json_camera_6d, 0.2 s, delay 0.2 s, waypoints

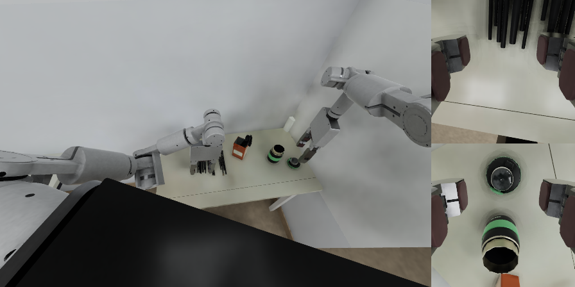R 507 55 834, 0 61 79, -29 76 -58, 101. L -88 173 878, -17 62 77, 97 -1 23, 99. Base. Head 18 53. Camera 833, -1 -60 -80
{"right": {"position": [0.507, 0.055, 0.834], "rotation": [0.957, 0.231, -0.176, -0.290, 0.759, -0.583], "gripper": 0.101}, "left": {"position": [-0.088, 0.173, 0.878], "rotation": [-0.146, -0.785, 0.602, 0.974, -0.007, 0.227], "gripper": 0.099}, "base": [0.000, 0.000, 0.000], "head": [0.312, 0.920]}

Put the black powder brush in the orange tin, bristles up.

{"right": {"position": [0.506, 0.055, 0.834], "rotation": [0.957, 0.230, -0.178, -0.291, 0.759, -0.582], "gripper": 0.101}, "left": {"position": [-0.089, 0.163, 0.883], "rotation": [-0.153, -0.785, 0.600, 0.972, -0.009, 0.236], "gripper": 0.099}, "base": [0.000, 0.000, 0.001], "head": [0.310, 0.916]}
